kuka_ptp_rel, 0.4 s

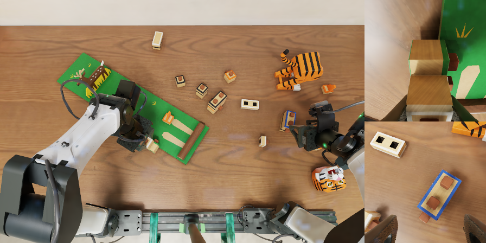R joints -35 80 38 -23 -34 -46, 282 -347 101, 62 24 -75, 30 -95 -6, 59. L joints -14 94 56 -54 18 -70, 242 144 72, -10 -28 -96, 85 -53 6, 31. Camera 65 33 784, 33 -1 -95, -1 -100 0

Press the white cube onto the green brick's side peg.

R: PTP_REL {A1 -13.23, A2 0.45, A3 0.58, A4 -8.30, A5 5.92, A6 -4.48}
R: GRIP(59.0)
L: PTP_REL {A1 0.14, A2 0.08, A3 -0.11, A4 0.16, A5 0.44, A6 0.37}
L: GRIP(0.0)
